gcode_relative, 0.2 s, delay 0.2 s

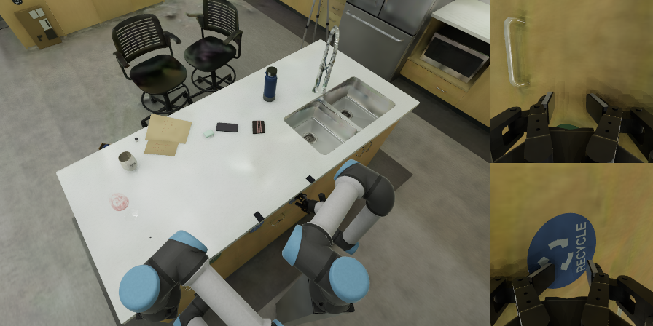R 544 -332 -131, 56 60 -57, -48 -33 -82, 40. L 151 226 -132, 64 51 -58, 48 33 81, 40. Camera -127 4 1338, 55 -2 -84, -4 -100 0

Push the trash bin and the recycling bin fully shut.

T1 G91 G1 X-8.6 Y-5.5 Z6.0 A0.0 B0.0 C0.0 S40.4
T2 G91 G1 X0.4 Y-0.2 Z0.0 A0.0 B0.0 C0.0 S40.2
